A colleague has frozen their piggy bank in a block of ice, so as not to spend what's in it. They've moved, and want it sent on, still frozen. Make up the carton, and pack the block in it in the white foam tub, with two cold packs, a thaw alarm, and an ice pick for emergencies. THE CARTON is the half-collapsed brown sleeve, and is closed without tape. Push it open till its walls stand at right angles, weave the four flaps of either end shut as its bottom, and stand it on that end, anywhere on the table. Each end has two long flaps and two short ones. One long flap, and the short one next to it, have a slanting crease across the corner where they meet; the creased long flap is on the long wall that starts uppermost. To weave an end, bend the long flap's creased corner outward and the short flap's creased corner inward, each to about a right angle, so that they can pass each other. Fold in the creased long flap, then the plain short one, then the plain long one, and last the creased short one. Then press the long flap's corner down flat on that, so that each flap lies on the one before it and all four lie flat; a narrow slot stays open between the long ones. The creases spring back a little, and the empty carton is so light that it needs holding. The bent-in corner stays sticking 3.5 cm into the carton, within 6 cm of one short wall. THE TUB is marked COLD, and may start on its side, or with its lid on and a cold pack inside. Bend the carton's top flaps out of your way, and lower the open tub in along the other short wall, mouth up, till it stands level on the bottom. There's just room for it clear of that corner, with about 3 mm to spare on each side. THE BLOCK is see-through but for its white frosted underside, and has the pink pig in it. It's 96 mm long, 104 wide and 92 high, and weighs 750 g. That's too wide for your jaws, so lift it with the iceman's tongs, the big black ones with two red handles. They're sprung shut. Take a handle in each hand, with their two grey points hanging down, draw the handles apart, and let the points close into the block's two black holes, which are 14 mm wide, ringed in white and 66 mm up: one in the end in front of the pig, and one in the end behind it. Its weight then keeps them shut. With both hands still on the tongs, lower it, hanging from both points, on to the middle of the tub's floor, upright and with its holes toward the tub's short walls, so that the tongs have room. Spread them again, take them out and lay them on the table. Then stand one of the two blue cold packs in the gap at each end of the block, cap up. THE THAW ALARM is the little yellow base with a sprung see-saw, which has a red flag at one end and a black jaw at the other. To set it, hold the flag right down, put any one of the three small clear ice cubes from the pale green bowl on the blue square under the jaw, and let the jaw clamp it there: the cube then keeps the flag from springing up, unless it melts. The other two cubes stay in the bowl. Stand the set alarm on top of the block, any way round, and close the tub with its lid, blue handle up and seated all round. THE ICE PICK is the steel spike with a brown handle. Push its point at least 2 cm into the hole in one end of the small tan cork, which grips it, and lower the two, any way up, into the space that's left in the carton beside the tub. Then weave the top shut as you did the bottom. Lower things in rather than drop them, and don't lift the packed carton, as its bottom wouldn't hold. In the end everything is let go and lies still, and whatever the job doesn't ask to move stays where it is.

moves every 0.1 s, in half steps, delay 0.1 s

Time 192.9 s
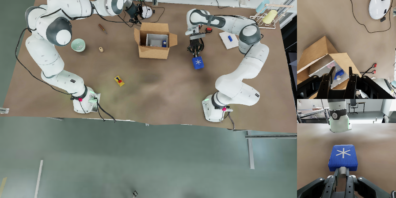C575 R610788417519551416402506482021e664703396 L492739466548587508549466580036e394643370

R495446498507524478490 L397484483517530503500
R495456498505518484490 L415484478512522501500
R494458501507520483490 L409484477512522501500
R492458502507522483490 L408484473513524503500
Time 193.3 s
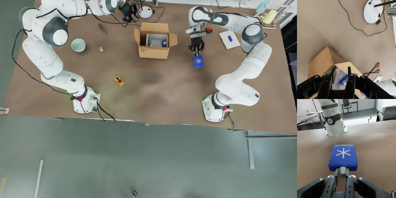C575 R610783417515551415402516492021e666699394 L481739468547588509559461571031e391641367

R490456503510526479490 L397486474515528503500
R492462502508518485490 L414486472512522501500
R492460502508518485490 L410484469512522501500
R492458502509520482490 L406486465513524500500
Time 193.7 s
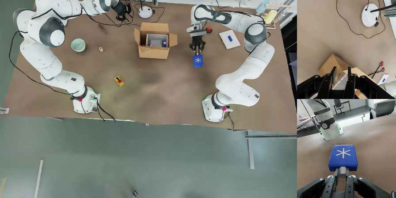C575 R610779417511552415403525503021e668695393 L469739470546588510568458560031e388639364

R489456501510524479490 L397486465516528501500
R490460503508520485490 L414486463512522501500
R492458502508520485490 L411484462512522501500
R493458504509522482490 L411484462514524502500
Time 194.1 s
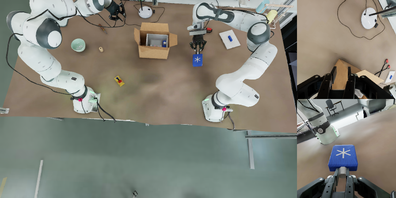C575 R609776417507554416407533513021e669691391 L457739470545589511575456549031e385638360

R490454503510524479490 L401484465516528501500
R490460503508520485490 L418486463513522500500
R491458505508520485490 L417484464513522500500
R491456505509522482490 L414484463513524500500
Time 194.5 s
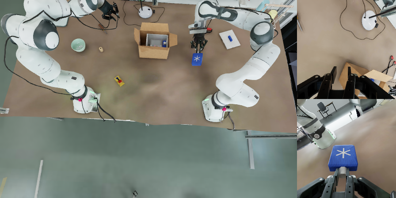C575 R609772417503556417412541524021e671687388 L444739470543589513582455536031e383636356

R489452505511524481490 L405484463516528501500
R491458505508518485490 L423486463513522498500
R491456505510518484490 L421486464513522500500
R490454503509520482490e501452475 L420486462513524500500
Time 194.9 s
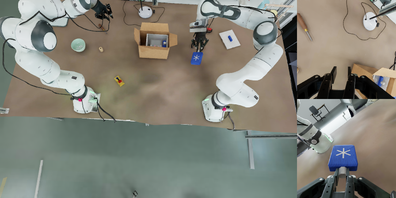C575 R609769417500558418419548535021e672683386 L432739470542590515587456522031e381636353

R488452504511524481490 L409484463516528501500
R491458505510518484490 L425484464513522498500
R494456505510520484490 L423486463513522500500
R491454505509522482490 L422488461516526501500
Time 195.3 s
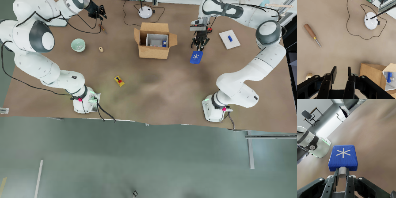C575 R608765417496560420428554544021e672677383 L420739471541590516590457509031e379635350

R488450506510524479490 L413490461517530503500
R489456505508518485490 L431488461513522500500
R488454506510518484490 L427492458513522500500
R486452507509522482490 L425496455514526502500
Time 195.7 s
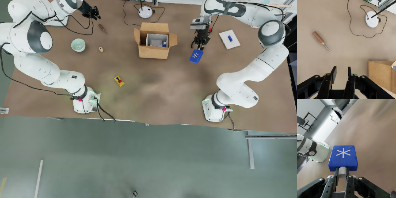C575 R608761417494563422439559553021e672672380 L408740470541590518591460496031e377635348

R486450507511526481490 L416500453517530503500
R486446507510528479490 L408506448518532504500
R486444507510528479490 L408510443519534506500
R486442507509528478490 L412512442519534506500
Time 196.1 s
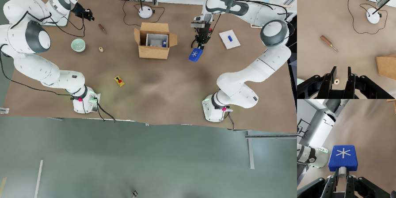C575 R607757417490565425454563562021e671667376 L395742469540590519591464479031e375634347

R484444508509526478490 L416516437519532506500
R481444507510526479490 L420522435519532506500
R479444508510528479490 L421526433520532508500
R484454508508520485490 L447516444516524505500
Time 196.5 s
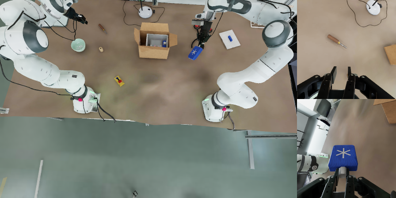C575 R605752418487568428471567569021e670662372 L381747464539590520588471462031e373634345

R486454507506520486490 L450518442516524505500
R482452509506522486490 L449520440518526504500
R478448509507526483490 L439528437519528506500
R480454510507518487490 L450520442516522505500
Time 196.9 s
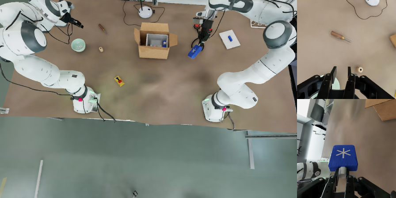C575 R604749418484570430485568572021e668658369 L372752460537590521583477450031e371634344

R482450509507518487490 L449522440518522504500
R479450508506522486490 L449524440518524504500
R476446510505526484490e468460464 L443530437521528505500
R480452510507520487490e471466470 L458520445517522503500
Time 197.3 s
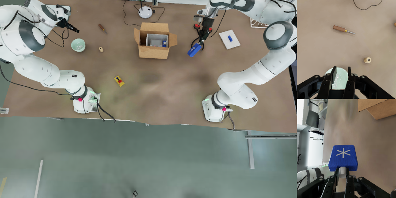C575 R603745418482571432499568573021e666654366 L362758455535591522577485439031e370634344

R480450510506520486490 L458524448519522502500
R480450510506522486490 L458528449519524502500
R477448512505526484490 L450536447521526503500
R481454512505518488490 L464528456518518500500
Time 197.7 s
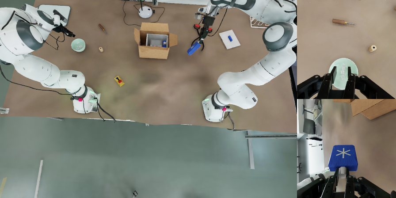C575 R601741419479573435513568572021e663651362 L353763449535591524569492428031e368635343

R477450512506524486490 L476548465516516501500
R472444512504530482490 L487564475513516500500
R472448512505526484490 L495562482512514501500
R470440511504530482490 L509566491506508499500
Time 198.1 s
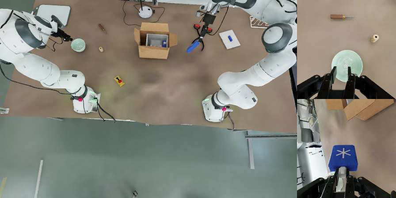C575 R599737420476575438529567569021e660648359 L348770446535590526563498422031e367635347

R465436511503534480490 L521564501506504499500
R460430514503542479490 L522542504505502497500
R460428514504544478490 L517524503
R458426515504546478490e438462444 L510506502504500495500
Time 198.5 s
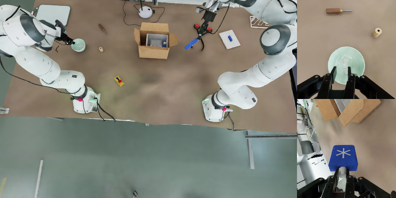C575 R595731421471576442549564559021e655644354 L349778445534591525561499421031e367636354

R457428513504546478490 L507496501506498495500
R454432512502546477490 L509492500506498495500
R452434511500546478490 L510494497506498495500
R448438513498546479490 L509494495506500495500
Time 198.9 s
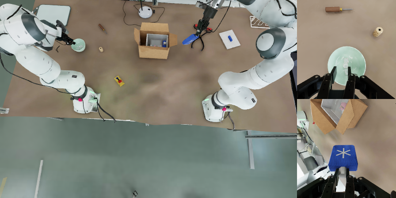C575 R590724422465579449569558542021e648640348 L349778446534591525561499421031e368636355

R446438514498546479490 L509494495506500495500
R445440515497546481490 L509494495506500495500
R442440514497546481490 L509494495506498495500
R439442513495546482490 L509494495506498495500
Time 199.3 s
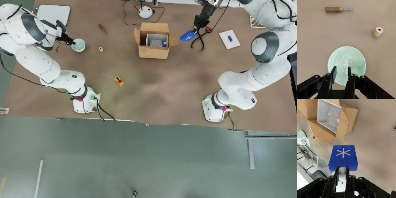C575 R584718424461580455583552519021e641638343 L349778446534590526561499421031e368636355

R437446514495546482490 L509494495504498495500
R433448514495546485490 L508494494504500495500
R430450513493546486490 L510494493504500495500
R426454513491546487490 L510494493504500495500
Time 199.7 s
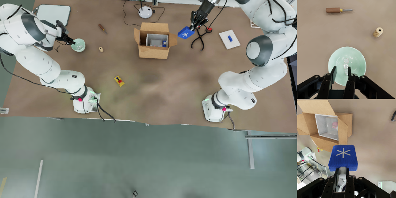C575 R577714426456581461589545493021e636637340 L349778446535590526561499421031e368636355

R423456512489544488490 L510494493504498495500
R417460513490544489490 L511494495504498495500
R414460512489544492490 L510494493504498495500
R414464512488542495490 L510494493
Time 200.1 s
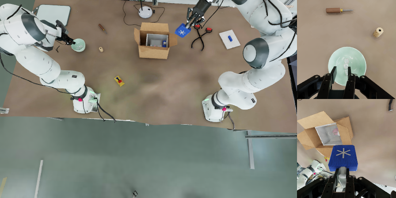C575 R569712429452582467587537466021e633636338 L349778446535590526561499421031e368636355

R417466509491536496490 L510496493
R424468505492530497490 L510496493
R438468502496518500490 L510496493
R445468501498514501490 L510496493
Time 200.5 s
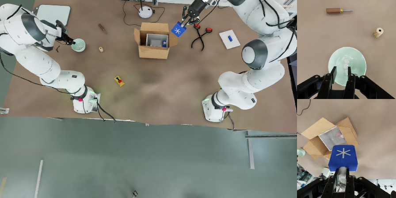C575 R562712431449581472579531447021e631636337 L349778446535590526561499421031e368636355

R446466500498512501490 L510496493
R446466500498510501490 L509496491
R445466499500508500490 L509496491
R444466500499508503490 L507496492
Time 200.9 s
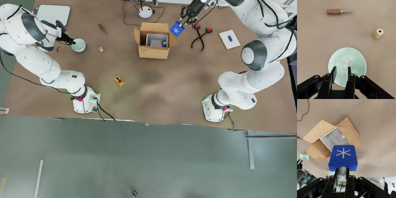C575 R559712432447581474575529440021e631636337 L349778446535589527562500421031e368636355

R444466500499508503490 L506494495
R445466499499508503490 L506494495
R451464496 L506494495
R456464493 L506494495
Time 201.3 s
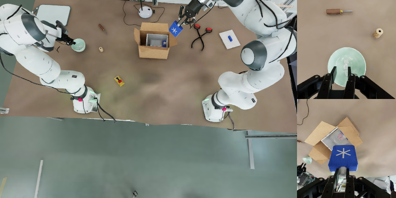C575 R557712432446581476570527434021e630636336 L349778446535589527562500421031e368636355

R461464493505496504490 L506494495
R463464494505494504490 L504492495
R464464496505494502490e499500498 L505492497
R466464495505494502490 L504492498
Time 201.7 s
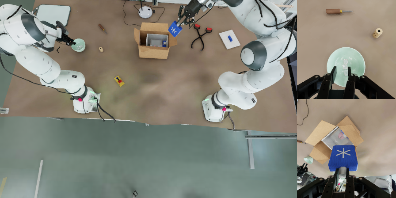C575 R556712432445580476570527434021e630636336 L350778446536589528562500421031e368636355

R466464495505494502490 L504494498
R468464494504494503490 L502496499
R469466496504494503490 L502496499
R469466496504494503490 L503496501
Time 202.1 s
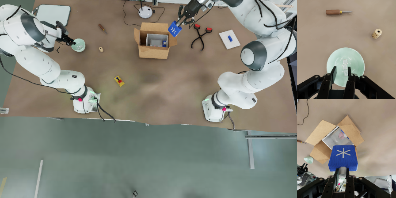C575 R556712432445580476570528434021e630636336 L350778445536589528562500421031e368636354

R469466496504494503490 L503496501
R469464496504494503490 L501496502
R469464496504494503490 L500496500
R471466497504494503490
R477466498504496503490
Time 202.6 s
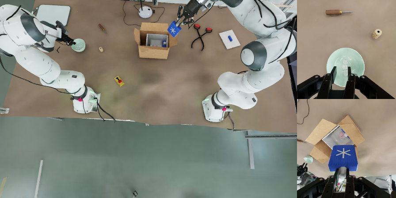C575 R554712432446580476570528435021e630636336 L350778446536589528562500421031e368636354

R480468501
R480468501
R480468501
R479468499
R479468499
R479468499
R479468499
R479468499504496503490
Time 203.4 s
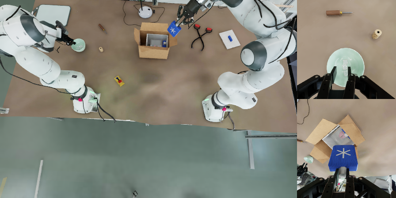C575 R554711432445580476570528435021e630636336 L350777446536589528562500421031e368636354

R481470498
R487478497
R494486496
R497490495
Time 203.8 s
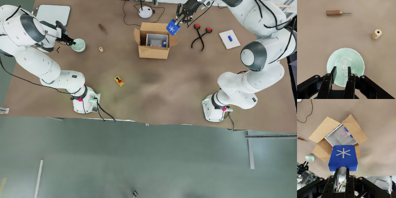C575 R552709432445580477571530436021e630636336 L350777446536589528562500421031e368636354

R475490499493514499490
R453490504488528499490
R433492509483540497490
R420496511483546497490
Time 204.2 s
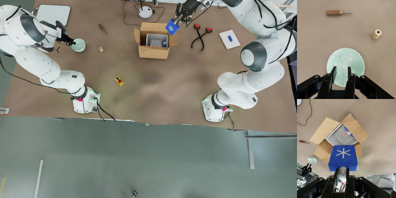C575 R549708433444580480563526427021e629636336 L350777446536589528562500421031e368636354

R417498509481548498490
R417500509480548501490
R418500510479548504490
R419500512479548504490
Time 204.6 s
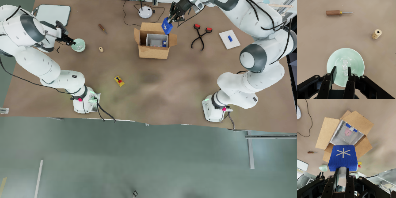C575 R537708436442581490541518411021e628636335 L350777446536589528562500421031e368636354

R417502513478548505490
R418506510478546505490
R416522511478544505490
R416536511479542506490
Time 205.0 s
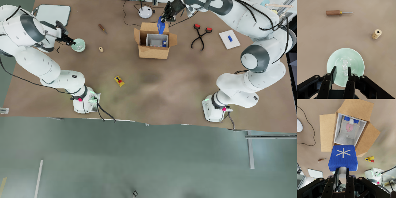C575 R526708438441581500514510401021e629637338 L350777446536589528562500421031e368636354

R429556509481530507490
R443566507484518508490
R457568504488510506490
R465560507489506505490
